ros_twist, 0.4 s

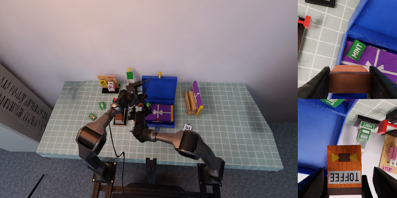R 342 105 154, 91 10 -39, -21 94 -26, 57. L 373 111 171, 40 -16 -90, 22 -94 27, 44. Camera -126 20 1053, 50 3 -86, 2 -100 -2

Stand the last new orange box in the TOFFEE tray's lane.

right_twist: {linear: {x: -0.033, y: -0.002, z: 0.014}, angular: {x: 0.00, y: 0.00, z: 0.00}}
right_gripper: {position: 0.058}
left_twist: {linear: {x: 0.000, y: 0.000, z: 0.000}, angular: {x: 0.00, y: 0.00, z: 0.00}}
left_gripper: {position: 0.039}
